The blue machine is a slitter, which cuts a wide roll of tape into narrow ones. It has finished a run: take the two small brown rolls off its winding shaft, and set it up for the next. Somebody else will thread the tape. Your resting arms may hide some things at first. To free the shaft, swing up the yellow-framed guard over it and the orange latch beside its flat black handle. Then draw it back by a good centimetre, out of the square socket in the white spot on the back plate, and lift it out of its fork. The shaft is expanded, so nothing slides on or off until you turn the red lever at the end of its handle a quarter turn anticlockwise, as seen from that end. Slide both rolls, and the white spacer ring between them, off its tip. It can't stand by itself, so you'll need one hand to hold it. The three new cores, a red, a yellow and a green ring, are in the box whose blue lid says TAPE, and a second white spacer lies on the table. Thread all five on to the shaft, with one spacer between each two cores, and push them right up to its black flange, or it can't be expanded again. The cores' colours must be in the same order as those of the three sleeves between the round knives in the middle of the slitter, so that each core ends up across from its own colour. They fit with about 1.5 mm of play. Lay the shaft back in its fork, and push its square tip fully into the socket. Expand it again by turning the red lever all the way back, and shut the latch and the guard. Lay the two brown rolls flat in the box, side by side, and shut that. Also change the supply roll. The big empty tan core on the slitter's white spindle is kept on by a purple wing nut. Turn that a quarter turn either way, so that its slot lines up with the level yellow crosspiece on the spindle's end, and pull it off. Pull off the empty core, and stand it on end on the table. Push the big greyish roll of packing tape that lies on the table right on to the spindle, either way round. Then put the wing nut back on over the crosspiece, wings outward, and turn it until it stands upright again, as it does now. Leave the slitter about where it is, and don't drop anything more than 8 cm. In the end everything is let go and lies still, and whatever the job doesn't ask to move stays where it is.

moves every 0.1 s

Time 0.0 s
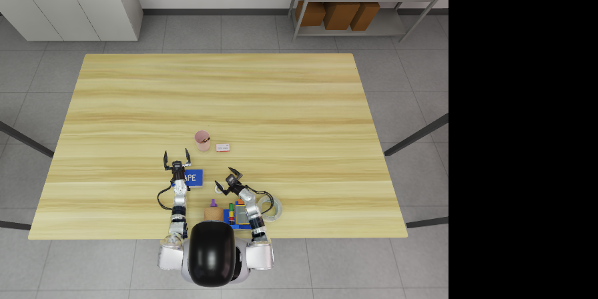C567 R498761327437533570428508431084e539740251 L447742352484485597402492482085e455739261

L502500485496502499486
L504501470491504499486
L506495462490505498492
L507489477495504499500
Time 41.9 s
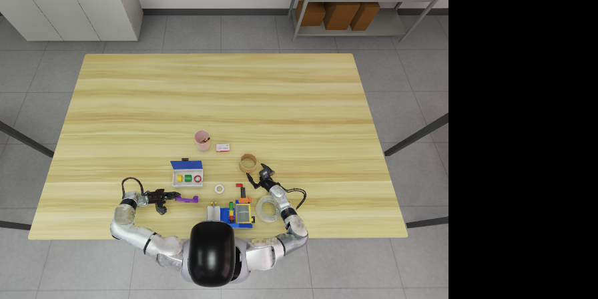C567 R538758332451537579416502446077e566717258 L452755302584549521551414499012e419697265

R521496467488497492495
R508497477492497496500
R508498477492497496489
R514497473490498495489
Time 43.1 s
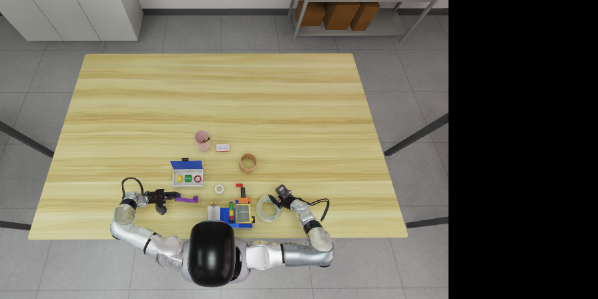C567 R556754304458571556421502439047e574689245 L452755302584549521551414499012e419697265

R518498475491499494494
R514499479493499496500
R512500482494499497500
R509500488496500498500
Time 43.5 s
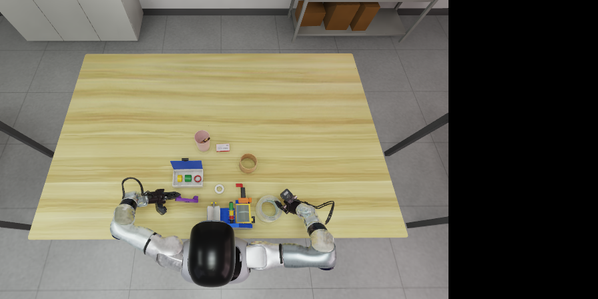C567 R561752297461578550422502437043e573683244 L452755302584549521551414499012e419697265

R506506492495500497500
R505510494494500496500
R506511494493499494500
R506510495494498494500
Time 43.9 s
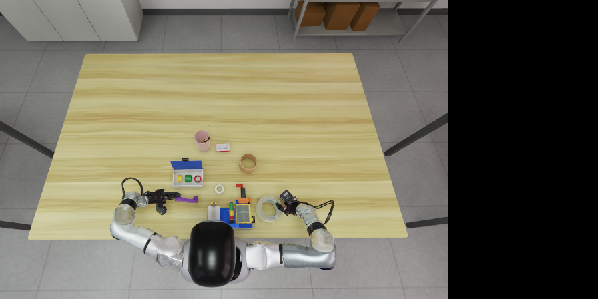C567 R561755295464582545422500437043e573683244 L452755302584549521551414499012e419697265

R505510495494499494500
R505510495494499495500
R506508496495499495500
R505506497497499496500
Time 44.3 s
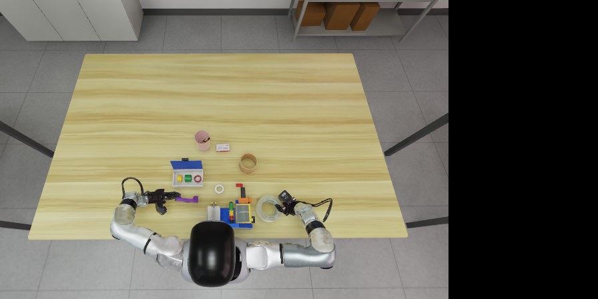C567 R562758294466586539423499436043e573685244 L452755302584549521551414499012e419697265

R506503499498500497500
R505501499
R504501500
R504501500
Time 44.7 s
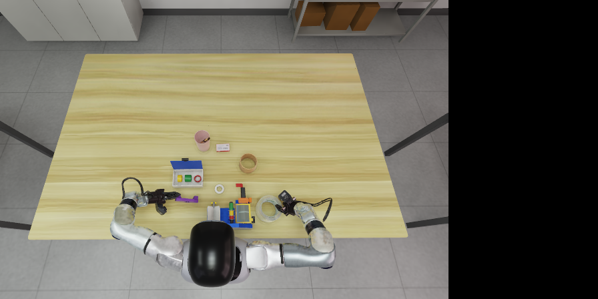C567 R562758294467586538423499436043e573685244 L452755302584549521551414499012e419697265

R504501500
R503500500
hold
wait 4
R497508502
